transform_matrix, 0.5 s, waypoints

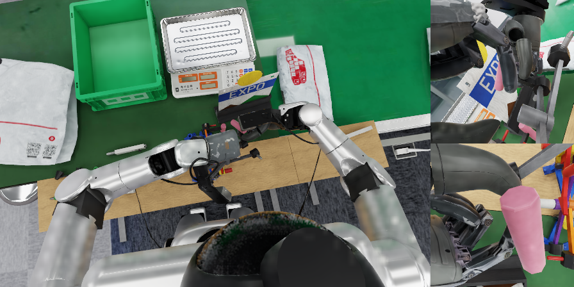R 350 -98 189, -70 55 -46, 70 38 -61, 7, tips 61 146 93, 65 135 129, 26 100 80, 23 99 84, 8 124 87. L 283 -31 241, 19 -7 -98, -12 99 -10, 26, tips 40 -133 112, 23 -137 146, -11 -109 87, -17 -111 85, -26 -133 88. Camera 155 10 1008, 22 -3 -98, -13 -99 0
right matrix: 0.167 0.696 -0.698 0.350 0.744 0.375 0.553 -0.098 0.647 -0.612 -0.455 0.189; gripper: 0.007; thumb: 0.061 0.146 0.093; index: 0.065 0.135 0.129; middle: 0.026 0.100 0.080; ring: 0.023 0.099 0.084; little: 0.008 0.124 0.087
left matrix: -0.973 -0.124 0.194 0.283 -0.141 0.987 -0.075 -0.031 -0.183 -0.100 -0.978 0.241; gripper: 0.026; thumb: 0.040 -0.133 0.112; index: 0.023 -0.137 0.146; middle: -0.011 -0.109 0.087; ring: -0.017 -0.111 0.085; little: -0.026 -0.133 0.088

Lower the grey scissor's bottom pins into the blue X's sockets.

right matrix: 0.159 0.696 -0.700 0.352 0.747 0.379 0.546 -0.091 0.645 -0.610 -0.460 0.191; gripper: 0.000
left matrix: -0.973 -0.121 0.195 0.283 -0.137 0.988 -0.074 -0.031 -0.184 -0.099 -0.978 0.237; gripper: 0.030
